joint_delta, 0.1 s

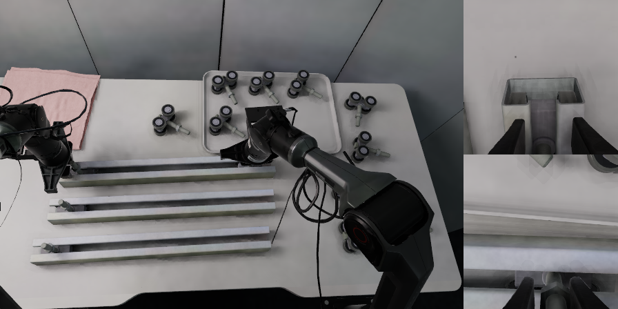R joints 32 117 -80 -8 48 31, 374 -105 72, 19 1 -98, 10 -100 1, 22. L joints 5 113 -69 -1 50 -88, 354 335 54, 0 0 -100, 100 5 0, 30. Camera 28 22 843, 42 -9 -90, -3 -100 9

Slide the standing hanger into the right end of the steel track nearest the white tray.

R564525479458478575501 L502518509497489510501
